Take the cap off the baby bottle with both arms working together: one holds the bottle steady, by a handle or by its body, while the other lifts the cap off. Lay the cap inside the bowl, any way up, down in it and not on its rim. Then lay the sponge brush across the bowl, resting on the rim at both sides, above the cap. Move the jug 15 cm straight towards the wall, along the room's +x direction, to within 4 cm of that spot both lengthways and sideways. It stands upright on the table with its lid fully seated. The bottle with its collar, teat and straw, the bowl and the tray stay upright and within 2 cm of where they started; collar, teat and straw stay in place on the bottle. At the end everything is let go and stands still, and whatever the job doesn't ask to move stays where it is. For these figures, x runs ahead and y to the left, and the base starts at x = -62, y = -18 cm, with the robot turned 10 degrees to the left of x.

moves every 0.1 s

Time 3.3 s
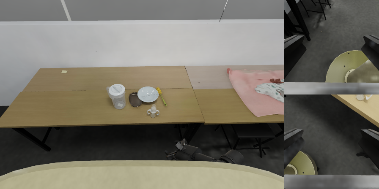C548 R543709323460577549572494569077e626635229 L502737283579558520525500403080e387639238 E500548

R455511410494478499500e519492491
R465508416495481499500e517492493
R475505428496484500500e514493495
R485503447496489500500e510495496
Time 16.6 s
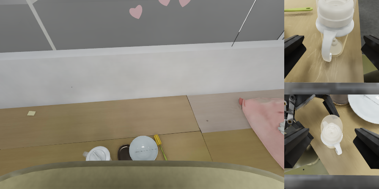C549 R518722281449581528549500587065e622634222 L510744282579558519524500403080e400642239 E500548

R496505502 L508504502
R497505502 L507504502
R497504502 L507503502
R498503501 L506503502
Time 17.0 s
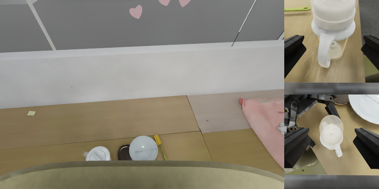C549 R517724282449581529549500587065e620635223 L513746283579558519523500403080e405642240 E500548

R498503501 L505503502
R498503502 L504502501
R498502502 L504502501
R498502501 L504502501
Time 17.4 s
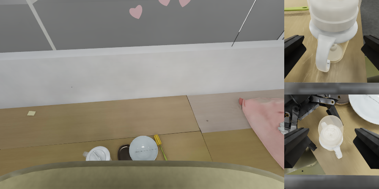C549 R516726283449581529549500587065e619635224 L515747283579558519523500403080e408641242 E500548

R498502500 L503502501
R499502501 L503502501
L502501501
R499502501 L502501501
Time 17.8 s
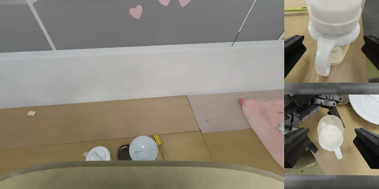C549 R516726283449581529549500587065e619636224 L516748284579558519523500403080e411641243 E500548

R498503501 L502502501
R498502501 L503501501
R498502501 L503502501
R498503501 L503502501
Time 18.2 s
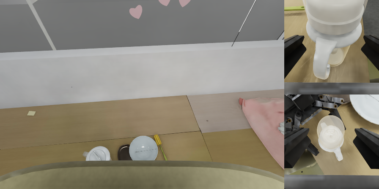C549 R515728283449581529549500587065e618636225 L517748284579558519523500403080e413641244 E500548

R498503501 L503501501
L502501501
R499501501 L502501501
R499502501 L502501501
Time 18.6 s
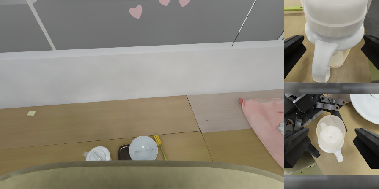C549 R514728284449581529549500587065e617636225 L518749284579558519523500403080e415640245 E500548

R499501501 L502501501
L501500500500500500460
L500500500500500500460
L500500500500500500468
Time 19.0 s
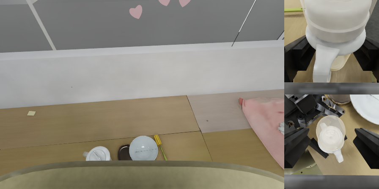C549 R514729284449581529549500587065e617636225 L519749285579558519524500403050e416640246 E500548

L500500500500499500488
L500501499500500500491
L500500500500500500491
L499500501500500500491
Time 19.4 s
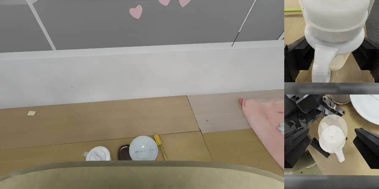C549 R514729284449581529549500587065e617636225 L519749285579558520524500403048e416640246 E500548

R500500500500501500468
R500501500500501500468
R500500501500500500477e502500506
R500500500500500500492e502500505
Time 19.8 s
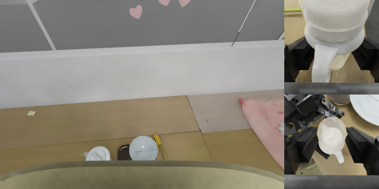C549 R514728284449581529549500587042e617636226 L519749285579558519524500403048e416640246 E500548

R500500500500500500492
R500500500500500500492
hold
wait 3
R500498500
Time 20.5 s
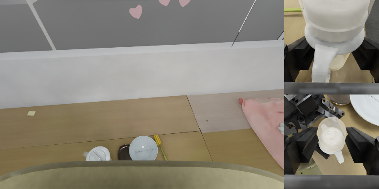C549 R514728284449581529549500587042e617636226 L519749285579558519524500403048e416640246 E500548

R500496500
R500494500
R500492500
R500489500
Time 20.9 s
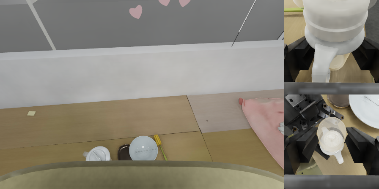C549 R513725284448581529549500587042e618636226 L519749285579558519524500403048e416640246 E500548

R500486500
R500486500
R500487500
R500487500
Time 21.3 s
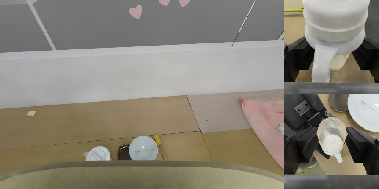C549 R513719284448581529548500587042e619636225 L519749285579558519524500403048e416640246 E500548

R501487500
R501489500
R499491504
R498491508
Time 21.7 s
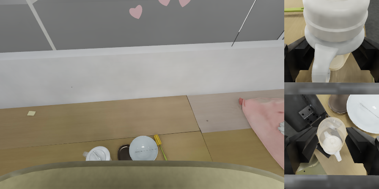C549 R514715284449581529548500588042e619636225 L519749285579558519524500403048e416640246 E500548

R499494506
R499497505
R499499504
R499499504
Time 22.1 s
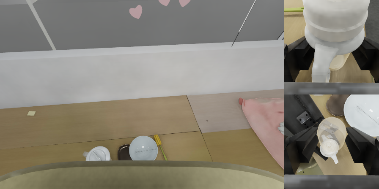C549 R513713287449581529548500587042e619636227 L519749285579558519524500403048e416640246 E500548

R499499504e501500509
R499499504e501500509
R499499504
R499500503
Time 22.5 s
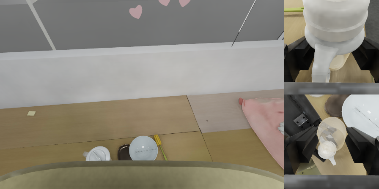C549 R513713289449581529549499587042e619636229 L519749285579558519524500403048e416640246 E500548

R499500503
R499499503
R499499503
R499499504
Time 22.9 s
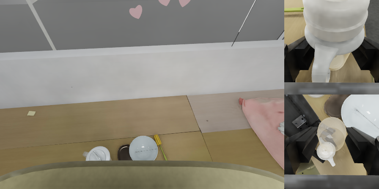C549 R512713290449581529549500587042e618636230 L519749285579558519524500403048e416640246 E500548

R499500504
hold
Re502499505
Re502499505
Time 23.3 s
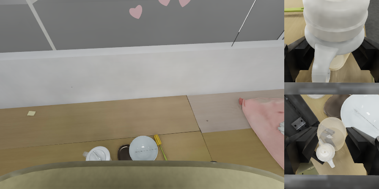C549 R512712291449581529549500587042e618636232 L519749285579558519524500403048e416640246 E500548

hold
hold
hold
R501502502500501499490e498501501
R501506508499504499490e493502502
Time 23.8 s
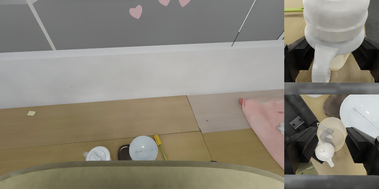C549 R512713291450581529550500587042e617636232 L519749285579558519524500403048e416640246 E500548

R501512516499509498490e488503503
R502517522499512498490e481504505
R503521528499514497490e477505506
R501523529498517497490e471505508
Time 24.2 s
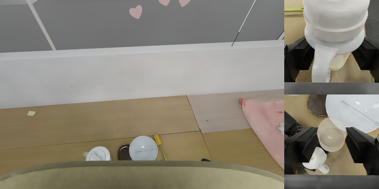C549 R513722301459584536566500575042e609638234 L519749285579558519524500403048e416640246 E500548

R501523532499519497490e468504509
R500522531500520498490e465503510
R497519530501519498490e463501510
R494515528501518498490e461499511
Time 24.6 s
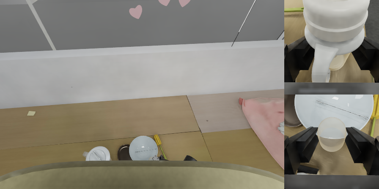C549 R514731314475586545586498551041e594639239 L519749285579558519524500403048e416640246 E500548

R491511525501518500490e461497511
R489507522502516500490e463495510
R486504518503514501490e465493510
R484501515503512502490e467492509
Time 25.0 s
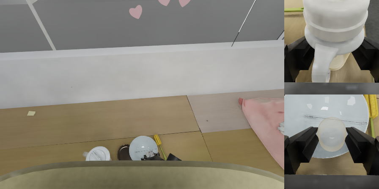C549 R510735322485584551595499530041e580637243 L519749285579558519524500403048e416640246 E500548

R484499512503510501490e470491508
R485497509503508501490e474491508
R487496507502506502490e481493506
R490496505501504502490e486494504
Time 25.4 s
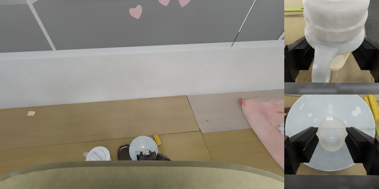C549 R504734326490582556599501516041e569633246 L519749285579558519524500403048e416640246 E500548

R493497503e491496502
R497499502e496498501
hold
hold
